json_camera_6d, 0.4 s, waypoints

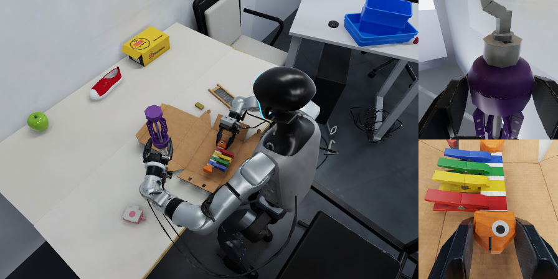R 50 23 1119, -39 92 -3, -89 -37 26, 34. L -158 2 940, 9 -86 50, -100 -5 8, 57. Camera 958, 0 -59 -81
{"right": {"position": [0.050, 0.023, 1.119], "rotation": [-0.224, -0.129, -0.966, -0.892, -0.372, 0.256], "gripper": 0.034}, "left": {"position": [-0.158, 0.002, 0.940], "rotation": [0.044, 0.507, 0.861, -0.995, -0.051, 0.081], "gripper": 0.057}}

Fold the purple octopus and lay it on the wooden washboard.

{"right": {"position": [0.050, 0.023, 1.119], "rotation": [-0.224, -0.129, -0.966, -0.892, -0.373, 0.257], "gripper": 0.020}, "left": {"position": [-0.159, 0.003, 0.942], "rotation": [0.030, 0.511, 0.859, -0.996, -0.055, 0.068], "gripper": 0.040}}
